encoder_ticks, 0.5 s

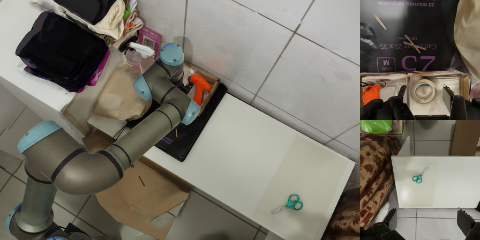R joints 46 -128 111 -96 -71 -40, 371 -326 427, 48 -1 -88, 0 100 -1, 88. L joints 79 -55 80 -116 -91 -10, 710 268 87, 0 0 -100, 1 100 0, 58. Camera 248 -34 1454, 26 15 -95, 51 -86 0
2568,596,3307,961,1240,1593,88,2950,1422,2961,730,1018,1936,58

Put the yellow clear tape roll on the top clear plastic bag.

2568,596,3307,961,1240,1593,88,2950,1427,2962,724,1018,1937,58
